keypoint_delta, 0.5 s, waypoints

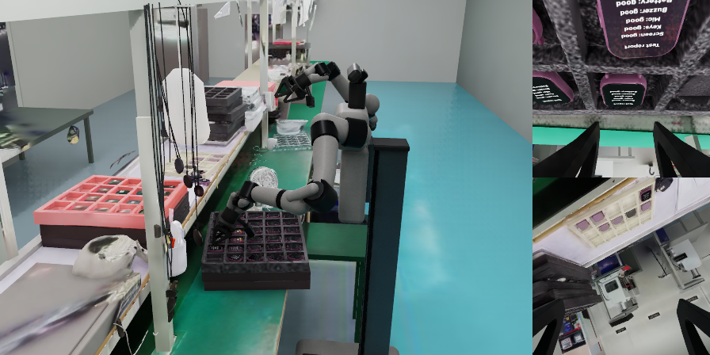R 63 406 2052, -78 62 10, -41 -39 -82, 89. L -182 831 1633, -52 85 -5, 7 -1 -100, 43. Camera 968, 0 34 94, 100 0 0

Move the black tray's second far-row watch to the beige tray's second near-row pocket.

L503532500499501506500500497
